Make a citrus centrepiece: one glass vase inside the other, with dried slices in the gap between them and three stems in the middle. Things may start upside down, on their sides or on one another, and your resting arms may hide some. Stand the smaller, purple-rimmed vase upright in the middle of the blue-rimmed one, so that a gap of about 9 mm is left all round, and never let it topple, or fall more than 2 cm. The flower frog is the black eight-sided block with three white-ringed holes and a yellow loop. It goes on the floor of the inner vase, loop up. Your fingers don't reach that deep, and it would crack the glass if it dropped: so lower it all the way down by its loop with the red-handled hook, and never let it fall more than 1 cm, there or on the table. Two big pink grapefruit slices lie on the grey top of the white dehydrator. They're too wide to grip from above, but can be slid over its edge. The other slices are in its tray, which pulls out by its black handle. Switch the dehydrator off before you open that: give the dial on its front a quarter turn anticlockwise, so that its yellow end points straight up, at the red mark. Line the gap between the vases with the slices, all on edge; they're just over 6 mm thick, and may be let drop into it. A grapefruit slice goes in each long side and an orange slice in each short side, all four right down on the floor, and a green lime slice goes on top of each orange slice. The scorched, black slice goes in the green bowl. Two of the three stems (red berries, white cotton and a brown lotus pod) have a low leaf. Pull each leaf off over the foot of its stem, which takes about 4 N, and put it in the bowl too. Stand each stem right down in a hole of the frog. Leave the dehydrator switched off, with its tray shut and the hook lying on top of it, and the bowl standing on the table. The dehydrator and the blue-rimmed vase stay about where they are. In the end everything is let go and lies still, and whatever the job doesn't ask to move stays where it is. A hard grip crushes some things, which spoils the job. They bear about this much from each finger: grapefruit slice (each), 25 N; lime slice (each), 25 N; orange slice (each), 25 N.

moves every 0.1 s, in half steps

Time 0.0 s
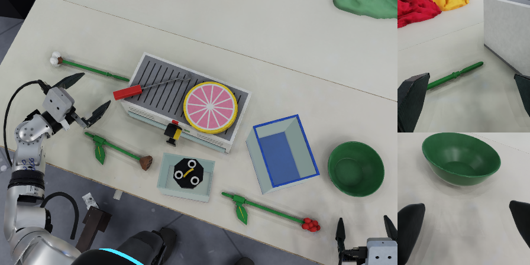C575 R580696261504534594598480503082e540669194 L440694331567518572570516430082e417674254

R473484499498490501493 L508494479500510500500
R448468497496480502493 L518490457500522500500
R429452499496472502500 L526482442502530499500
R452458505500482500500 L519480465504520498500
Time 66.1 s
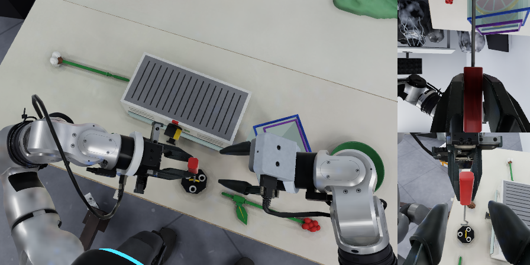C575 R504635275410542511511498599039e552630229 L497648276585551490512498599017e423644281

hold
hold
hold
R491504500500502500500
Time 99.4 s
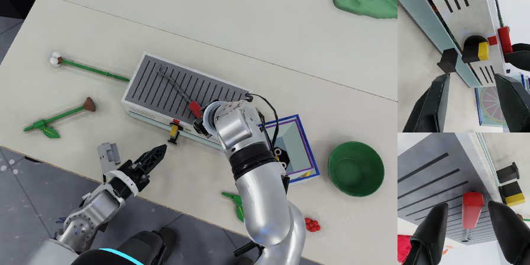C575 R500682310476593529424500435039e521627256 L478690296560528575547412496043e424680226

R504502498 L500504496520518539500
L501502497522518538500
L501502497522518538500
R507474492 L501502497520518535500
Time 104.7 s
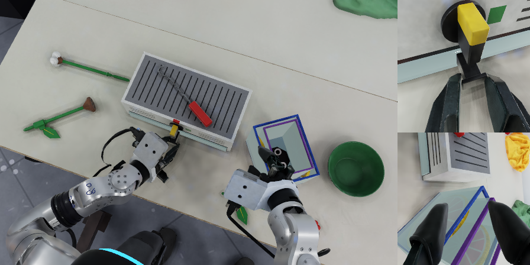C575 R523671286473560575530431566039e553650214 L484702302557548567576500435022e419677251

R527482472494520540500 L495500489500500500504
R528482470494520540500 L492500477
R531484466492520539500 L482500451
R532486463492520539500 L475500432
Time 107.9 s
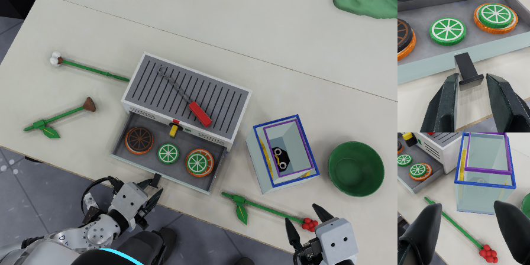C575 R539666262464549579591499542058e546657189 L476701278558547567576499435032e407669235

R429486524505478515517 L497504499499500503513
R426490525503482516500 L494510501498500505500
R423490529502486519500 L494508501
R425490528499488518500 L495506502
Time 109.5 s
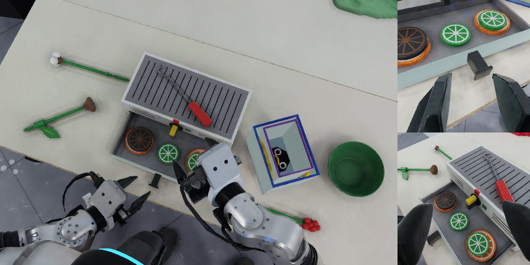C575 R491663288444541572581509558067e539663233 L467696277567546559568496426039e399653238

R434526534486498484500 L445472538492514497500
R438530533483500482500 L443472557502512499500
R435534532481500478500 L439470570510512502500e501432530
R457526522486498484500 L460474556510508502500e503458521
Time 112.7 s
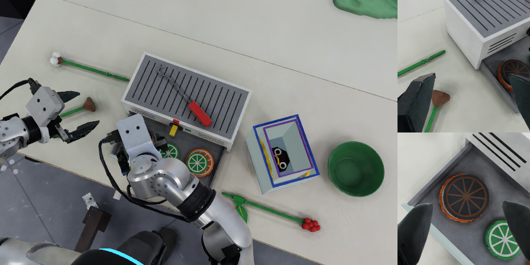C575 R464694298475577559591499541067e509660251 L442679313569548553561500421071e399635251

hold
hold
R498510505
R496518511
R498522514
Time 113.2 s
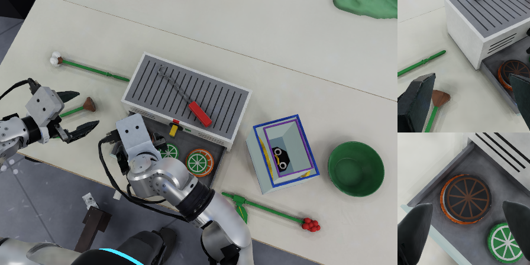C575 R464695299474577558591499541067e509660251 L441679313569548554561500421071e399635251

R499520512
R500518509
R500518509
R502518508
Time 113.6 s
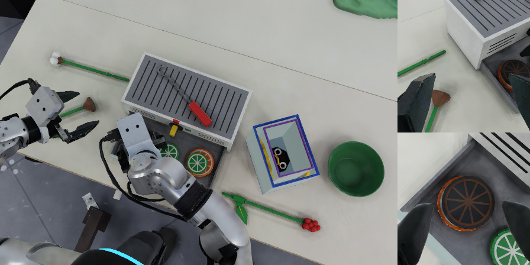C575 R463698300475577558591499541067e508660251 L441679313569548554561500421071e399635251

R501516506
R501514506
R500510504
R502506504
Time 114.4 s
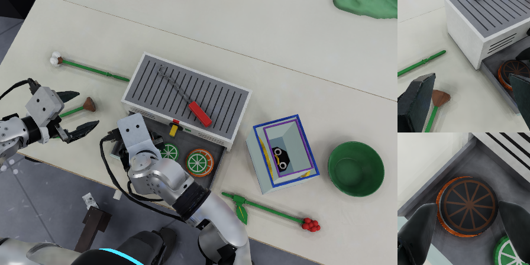C575 R463700301474576559591499541058e507661251 L441679313569548554561500421071e399635251

R503502501500500500489
R504502500499502498489
R504502500499502498494
R502502499500500500494
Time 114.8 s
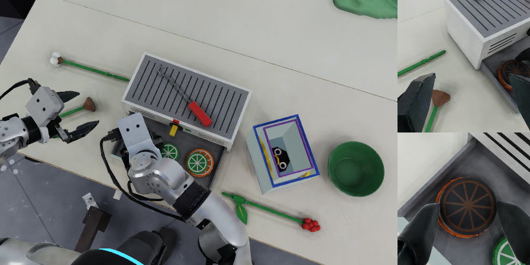C575 R463700301474576559591499541055e508660251 L441679313569548554561500421071e400635251

R502502499500500500494
R502502499500500500504
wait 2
R499476494 L509508491504510489500
R498452490 L518516481510522478500
R510428489508502503500 L518522476511524475500
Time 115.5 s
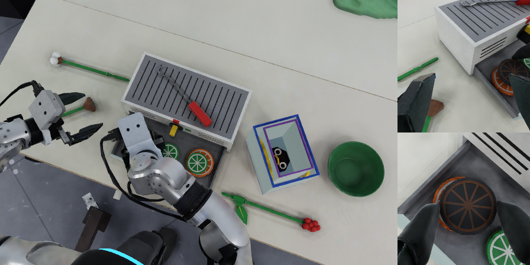C575 R464696301477576560592496540055e509660251 L445680312577540549554499416071e400637253

R519418489517504503500 L509526476507522477500
R529416487524506504500 L505530473504518480500
R518436492517504503500 L499528478501512488500
R531444495518504505500 L501534473497514493500
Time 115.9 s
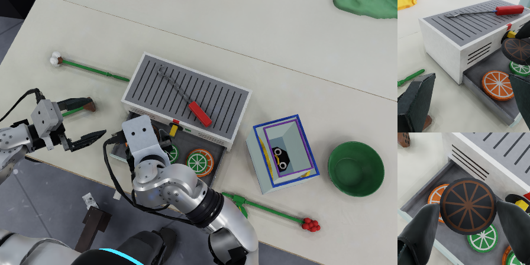C575 R470685299479569569593492536055e513662249 L447682309586526543546497411071e401643254

R546448499518508505500 L509528476498520495500
R561442498523510507500 L514524478500522491500
R539452498518504505500 L509524481498518496500
R543458498516506506500 L511522480495520502500
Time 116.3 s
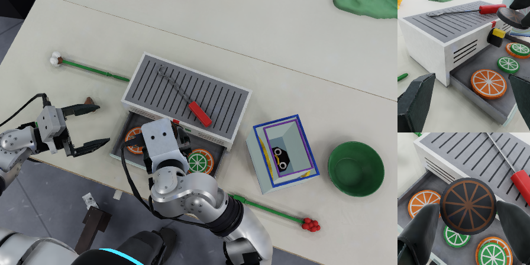C575 R479678299482561577595490530055e520664247 L449684306592520534535495407071e402650254

R554462502514508507500 L515520480494524505500
R572462504517512508500 L521520479493528503500
R552468503514508507500 L514518483493522503500
R549468502511508506500 L514518483491520509500
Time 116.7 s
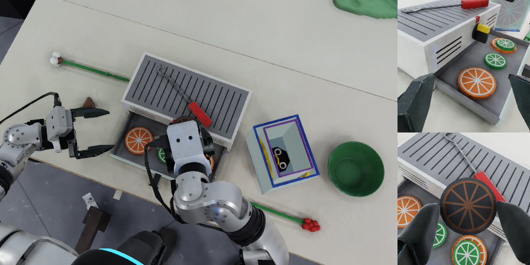C575 R490674300486555582597490523055e526664244 L452686304596520521523494403071e403653256

R559468504513512505500 L514516483490522511500
R577466504513514505500e535504475 L521514484491526513500
R554472502511510506500 L514512487494518511500
R556470503511512506500 L512514488491518515500
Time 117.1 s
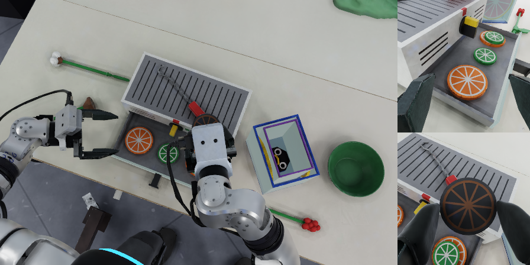C575 R499670299490550586598491516055e531665240 L456688301596526509511491401071e405654259

R568470504511514504500 L512512488492518517500
R585468503511518504500 L518510487491522519500
R561474503509512505500 L512510488492516517500
R558478502507514506500 L511508491493514519500
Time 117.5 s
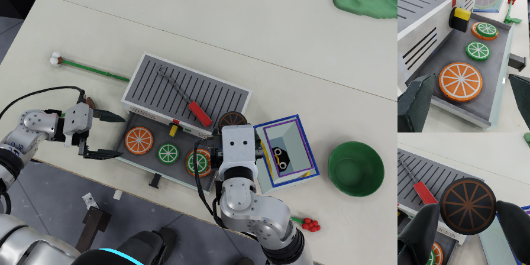C575 R512666300498546589599492507055e537664236 L458690299594535497502487401071e406653262

R567478502504516505500 L509508491493512523500
R587476502504520505500 L512506492495514527500
R564480501504514505500 L508506494497510521500
R564486499501516506500 L506506495497506521500
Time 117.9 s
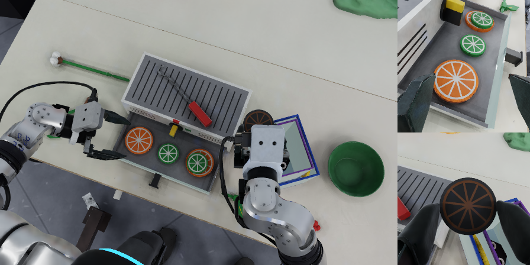C575 R524664300505544590600494497055e541662233 L460691298588546490497484401071e407650264

R570486499499518507500 L507506497496506526500
R589488497497522508500 L510504498498506529500
R563492498499516507500 L505506498497504523500
R564496495497518508500 L502508495498504525500
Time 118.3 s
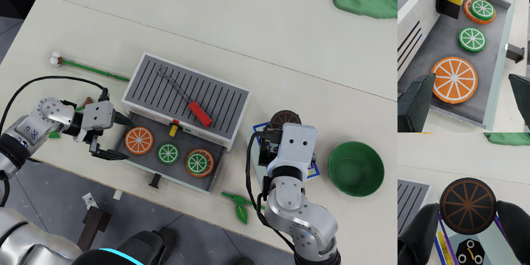C575 R536663299514546588599496486055e544660230 L462692298581557486496482402071e408648266

R572498493495522509500 L505506498499504527500
R588500490492526512500 L505504498499506531500
R563500493495518509500 L501506497497504523500
R560506492492520510500 L496506502501498526500
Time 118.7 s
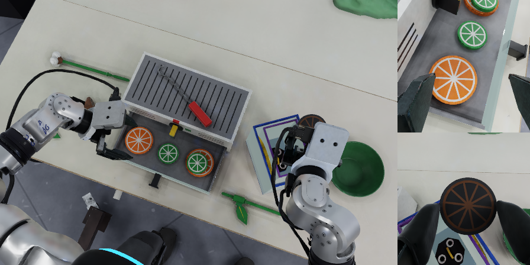C575 R547664298523551583597499475055e546658228 L463693298573567484496481402071e409647268

R566512490490524511500 L496506506507494530500
R571516487490526511500 L498504505510494531500
R568524484489528514500 L496506506510492535500
R569530484487530515500 L494506507510492537500
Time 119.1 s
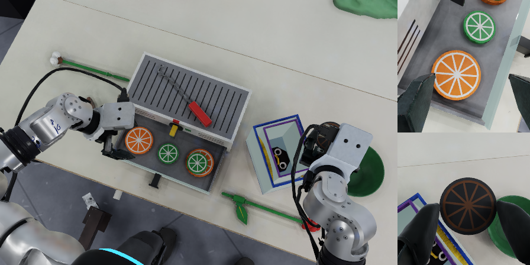C575 R558669295530560574592503461055e547657228 L463694299560580489503485401071e411645270

R557524485488526512500 L494504507510492531500
R559526484489528509500 L492508506509492533500
R559534480487532510500 L494506507510492537500
R552528483490528507500 L494504507510494531500
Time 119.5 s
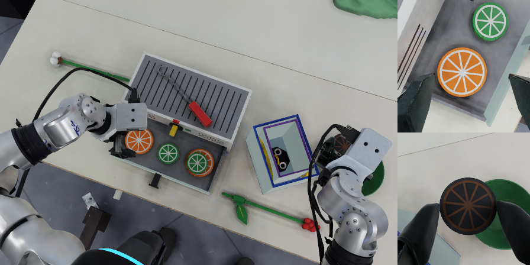C575 R567676292537569563584504446055e548656228 L464695300545589496508491401071e414646274

R547532483490528507500 L490506507511492533500
R542536485490528507500 L489506509511492533500
R539538484490528507500 L493502510510492531500
R532532488493524503500 L488504508507494521500
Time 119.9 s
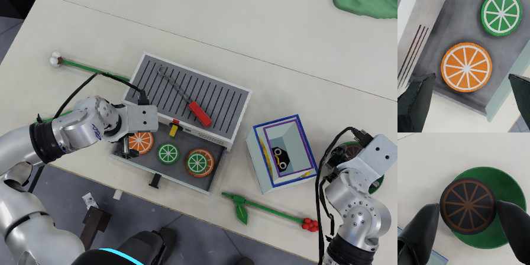C575 R573682289542574552575503434055e547656229 L464695300531595500512497401071e418646277

R524526491494520501500 L489502505505496511500
R519520493496516500500 L494498505504498505500
R515516495497512499500 L498496505
R514510498499510498500 L498496505
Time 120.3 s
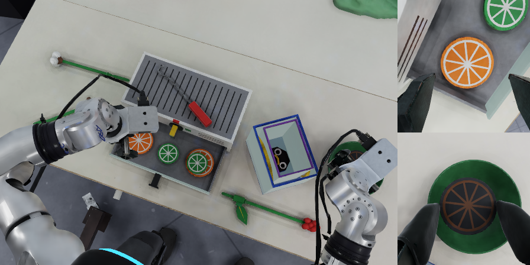C575 R576687287547577544569500427055e546657229 L462696300527596501514498401071e419647277

R512510497499510498500 L501494506
R510510498499508498500 L500494504
R510508498499508498500 L500496504
R512508497499508498500
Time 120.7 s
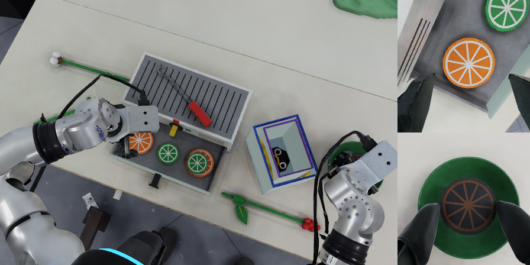C575 R578690286549577540565498424055e546658230 L462696301526596503514499401071e419647278

R507504501
R505498502
R502494504
R502492505
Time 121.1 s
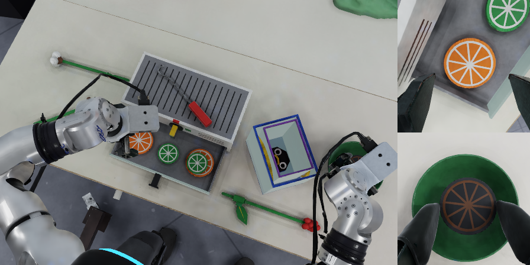C575 R578691286550577539563498423055e546658230 L463696301526596503514499401071e419646278

R502492505
R502492505
R502494504
R501494502
R501496502
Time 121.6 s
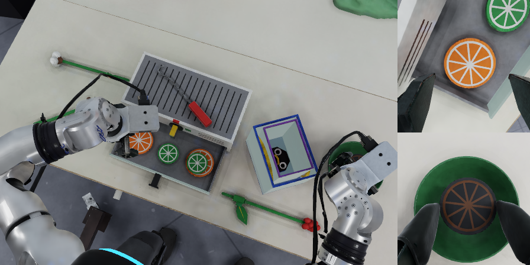C575 R578691286550577539563498422055e546658230 L463696301526596503514499401071e419646278

R501496502
hold
hold
hold
R502514499 L503514501
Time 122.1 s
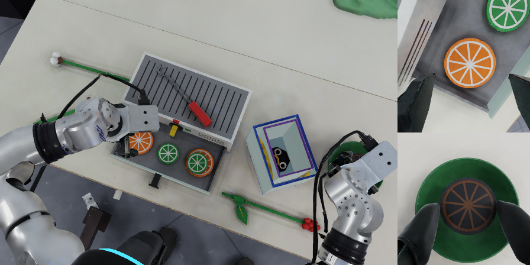C575 R578691286550577540563499423055e545658230 L462696301526596503514499401071e419647278

R502530499 L504528505
R503544497 L506538504
R500550496 L505540502
R499538498 L504530500
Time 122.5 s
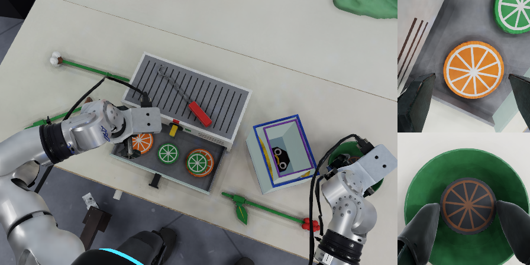C575 R579696286551576540563499422055e545660229 L463701302526597503514499401071e420649278

R499526498 L504520500
R497516499 L504510498
R497512499 L503506497
R497508499499500503514 L503504497498502501494
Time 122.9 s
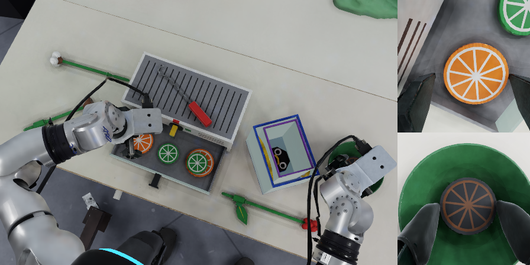C575 R579698286551576540563499422055e545660229 L463703302526597504514500401071e421650278

R497508497499500503509 L503504497498502501494
R497506499498500501505 L503504497498502501489
R497504499 L501500497499502498489
R497504499 L502500499499500498489
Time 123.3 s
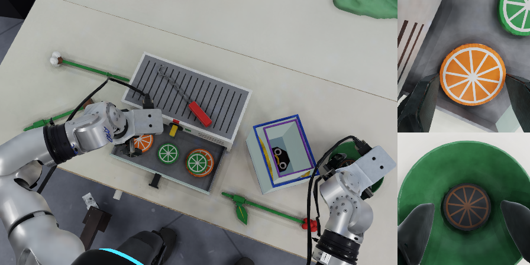C575 R579699286550577540563499422065e545660229 L463703302525597503514500401061e421651278

L502500499499500498489
L502500499500500500494
L499500498500500500494
R499472498 L498476495500500500494
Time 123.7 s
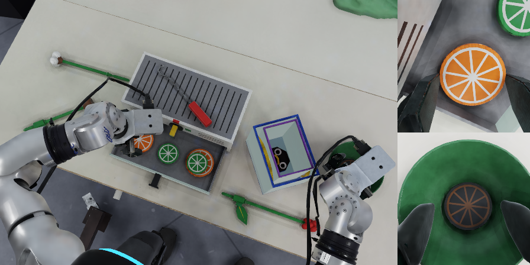C575 R579699286550577540563499422065e544660229 L463703302526597503514500401061e421651278

R499442498 L498450490500500500504
R492428502508486507500 L506440480488498488500
R487432500517472512500 L519448469478496477500
R479442498522462514500 L528456465471494469500
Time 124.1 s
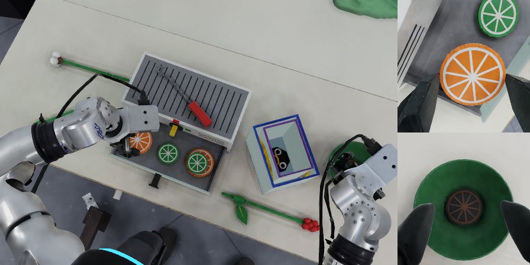C575 R579688285545576546569502428065e547657227 L465694298533594497515491402061e419647277

R470446501523458516500 L532456465469496466500
R464446503524458513511 L533456472467494467500
R462446500525460511511 L534456473467494467500
R458448499526460508507 L537458474467494467500
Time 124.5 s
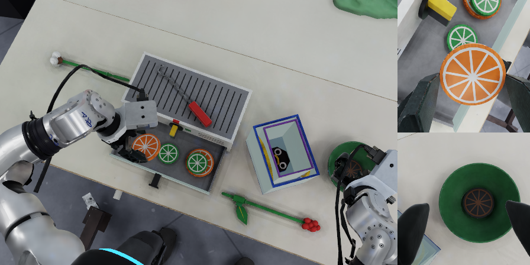C575 R574681284527572564584515447074e551654220 L471688293550584481515470406061e418647277

R457446498527460507500 L538460474467496467500
R453446497527460507500 L540462477467496467500
R454448495528462505500 L541462479465494468500
R449450495527462501500 L543464483465494468500
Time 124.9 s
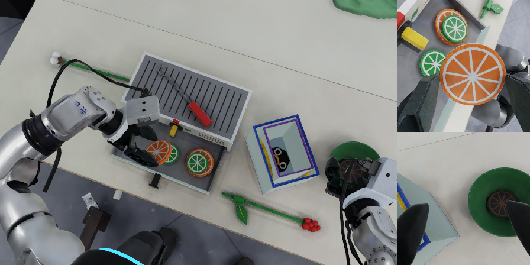C575 R565674283507563577593525472075e552653212 L478681289565568468510450414061e420650277

R449452495530462497500 L543464483463494468500e514510507
R447454494531462497500 L543464484464496470500e514510507
R448456493531464497500 L544466486464496470500
R446458492531464495500 L547468487464496470500
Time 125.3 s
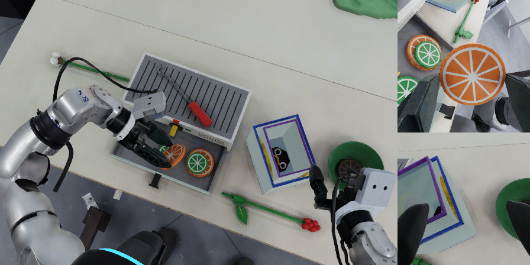C575 R556670282490552585596528495075e552653206 L484677286576551459503434425061e422652278

R446460492530464493500 L546466490464496470500
R443464491532464492500 L545466493464494470500
R443466491532466492500 L542468492463496471500
R440470490532466494500 L543466493463496471500
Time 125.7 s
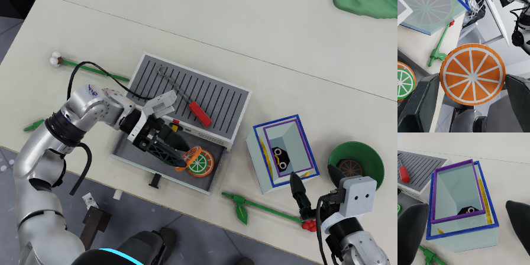C575 R546666280472539588595524520075e551655201 L493671284584527453493420441061e427657279

R440474488532466494500 L545466493463496473500
R440478488533466496500 L545466493462498474500
R440480488533466496500 L543466493462498474500
R437486487531466497500 L543468493461498476500
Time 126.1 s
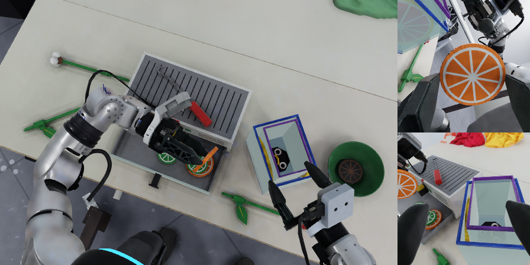C575 R534662278451521585587516546075e548659198 L502666283587501451479410462061e434663279

R437492487530466497500 L544464495462498474500
R460494490519478498500 L527474496475500483500
R465496492517480499500 L523478498477500484500e518504501
R465498492515480500500 L523478498478500486500
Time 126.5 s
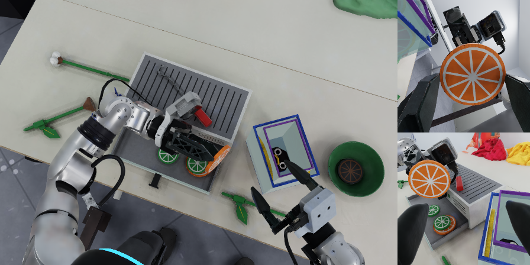C575 R525661277439511578579508561075e546663198 L507662283587484454470407477061e439665278

R463500491518480501500 L530476493475502485500
R477500493511488499500 L521482493484502490500
R482500495509490500500 L511486495492502493500
R485500496507490501500 L503490497
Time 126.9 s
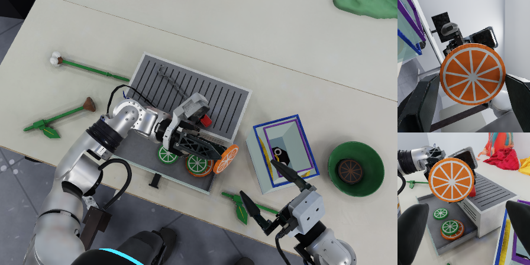C575 R521661276433507574574504567075e545665198 L510661282586476456466407485061e441666278

R483500497510490502500 L503492497
R485500496510492502500 L502492495
R485500496510492502500 L502492495
R485500496507492501500 L502492495
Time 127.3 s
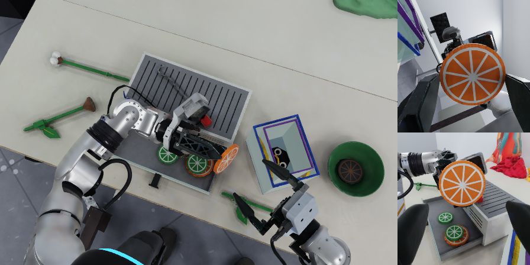C575 R517661275428501569569499572075e544667200 L510660282586474456465407486061e442666278

R488500497507492501500 L503494497
R492500497503496501500 L501496497
hold
hold
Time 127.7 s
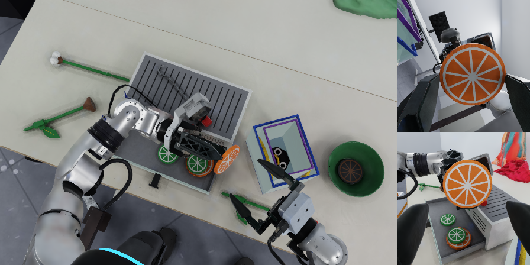C575 R516661275426500567567498574075e543667200 L510659282585474455464408486061e442666278

hold
hold
hold
hold
hold
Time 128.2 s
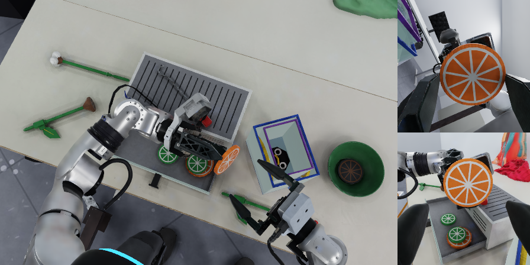C575 R516661275426500567567498574075e543667200 L510659282585474455464408486061e442666278

hold
R494496511500498500500
R483494521
R467498533
R458504539
